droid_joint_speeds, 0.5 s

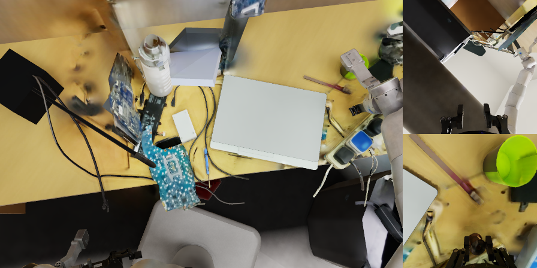R joints 83 25 -112 -40 58 45 29, 626 -326 58, 31 -10 -95, 64 -71 28, 25. L joints 79 39 -2 -105 -113 52 -38, 30 153 52, 50 -84 -19, 70 26 67, 33. Camera 189 24 1000, 23 7 -97, 30 -96 0

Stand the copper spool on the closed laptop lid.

[-0.15, -0.06, 0.48, -0.31, 0.46, 0.52, -0.88, 1.00, 0.00, 0.00, 0.00, 0.00, 0.00, 0.00, 0.00, 0.51]
